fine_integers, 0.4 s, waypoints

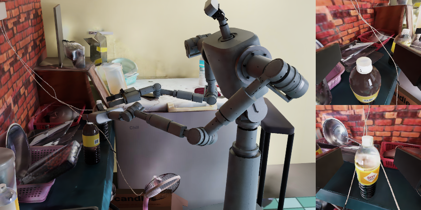R 577 -546 245, 98 2 -21, 2 -100 0, 88. L 715 -265 285, 41 -87 -25, -90 -43 0, 88. Base. Head -29 49. Camera 871 1391 930, -28 -90 -34, -96 29 0
57657,-54620,24493,-24327,-279,-19729,8790,71461,-26461,28479,17524,-11112,13542,8800,0,0,0,-5071,8549

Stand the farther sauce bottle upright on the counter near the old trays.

57673,-54596,24501,-24300,-305,-19733,8754,70799,-24881,29591,17526,-11114,13542,8796,-14,3,5,-5054,8553
